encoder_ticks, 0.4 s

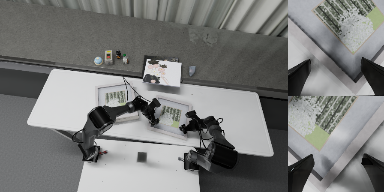R joints -14 78 -26 36 38 -68, 198 -270 37, 23 31 -92, 42 -89 -19, 85. L joints -46 111 -69 -22 35 19, 246 -50 39, 8 -38 -92, -82 -55 16, 97. Camera -110 6 1001, 46 1 -89, 7 -100 2
1890,2935,1753,2455,2485,1275,85,1520,3306,1268,1798,2445,2263,97

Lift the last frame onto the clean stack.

1930,2962,1772,2492,2429,1258,85,1505,3342,1274,1773,2412,2275,98
